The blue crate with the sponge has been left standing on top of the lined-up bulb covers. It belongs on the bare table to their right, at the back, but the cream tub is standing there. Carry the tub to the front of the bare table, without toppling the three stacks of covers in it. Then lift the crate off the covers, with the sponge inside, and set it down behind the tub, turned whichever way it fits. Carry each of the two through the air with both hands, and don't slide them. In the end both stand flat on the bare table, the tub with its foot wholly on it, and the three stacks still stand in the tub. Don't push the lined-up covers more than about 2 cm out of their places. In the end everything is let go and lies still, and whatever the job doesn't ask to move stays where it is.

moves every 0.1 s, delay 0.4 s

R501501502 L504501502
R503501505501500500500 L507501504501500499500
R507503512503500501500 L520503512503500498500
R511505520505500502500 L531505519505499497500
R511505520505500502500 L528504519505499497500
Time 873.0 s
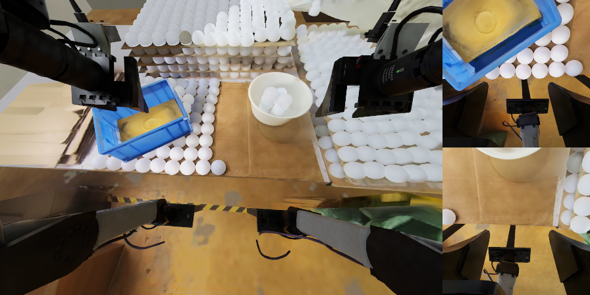C566 R572567301502587549600502494087 L436566309502588548600502491087

R510505524506499503491 L528502521506497497491
R509504526507498504491 L528501525507495497491
R511504529508498505494 L535504528507496496495
R507503523507497504500 L526504523506496497500
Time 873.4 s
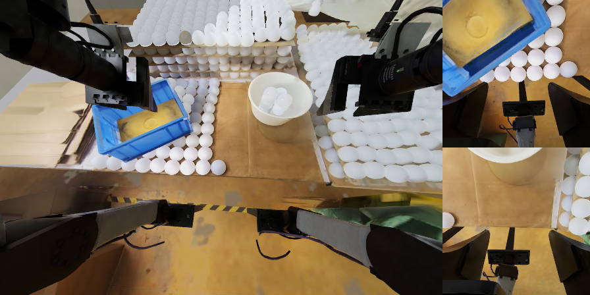C566 R574568303503587550600501492087 L443568311506587548599500488087

R506504524507497504495 L525504524506495497496
R507503526508497504495 L527503526507495497495
R511504530509498505500 L536505529508496496500
R508504524507498504500 L527505524506496497500
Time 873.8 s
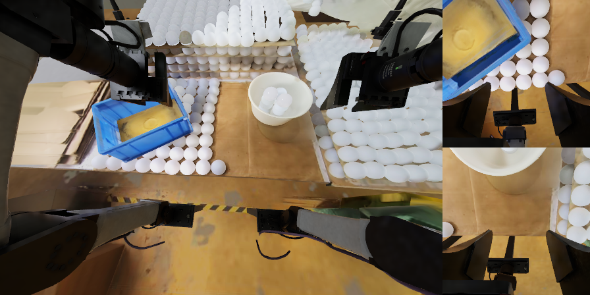C566 R579570309502584554599503491079 L453569316509585553599498488079

R507504525507497504495 L526504525506496497500
R508503526508497504495 L529502527508495496500
R511503529509497504500 L537503530509496496500
R508503524507498504500 L528502524507497496500
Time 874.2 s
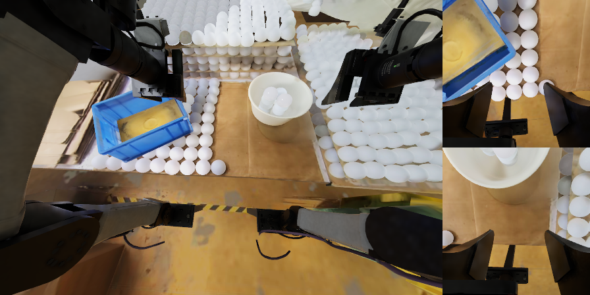C566 R582571315500582558599506490075 L463571322510582556599496488074

R508503525508498504495 L527503525507496496491
R508503526508498504495 L529503526507495496491
R512505529509498504500 L538504529508496496495
R509504524507498504500 L530503524507497496500
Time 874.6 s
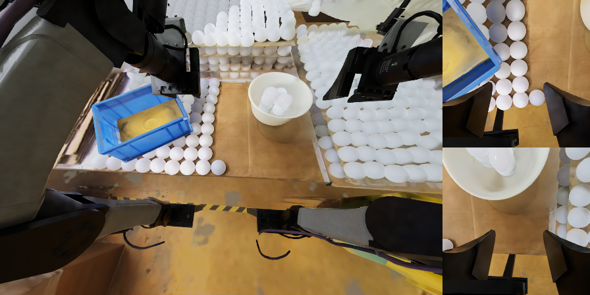C566 R585573321499579561599509490070 L472572327512579560599493489074

R508504525508498504495 L529499526508496496495
R508503526509498504495 L530495528510495495495
R511504529510499505500 L539497531511496495500
R509503524508499505500 L532495526510497495500
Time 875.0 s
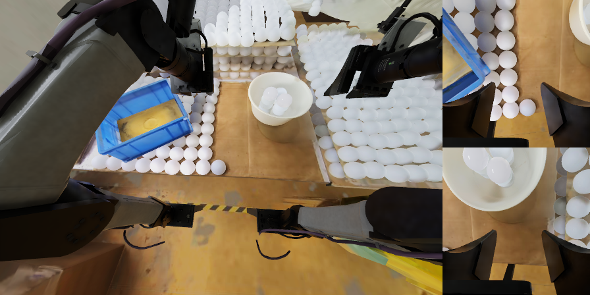C566 R589575327498576565599511491066 L482576332513577562599491490066

R509504525508499505495 L531492528510496494500
R509504526508499505495 L532489530512496494500
R511505529509500506500 L540491533512496493500
R508504524507500505500 L532493526510497495500
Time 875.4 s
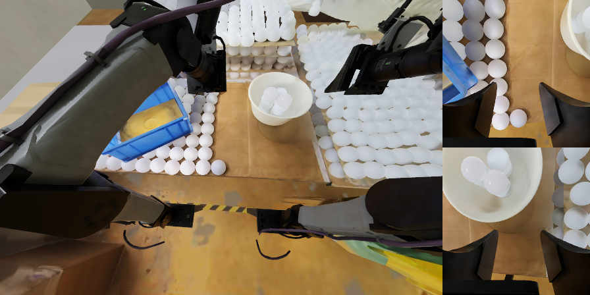C566 R593577333497572569599513491062 L491580338514575565599490491061

R509504524508500505495 L532493526510496494491
R509503526509500505495 L532492528511496494491
R512504529510500506500 L540492532512496493495
R509505524508500505500 L533493526510497494500
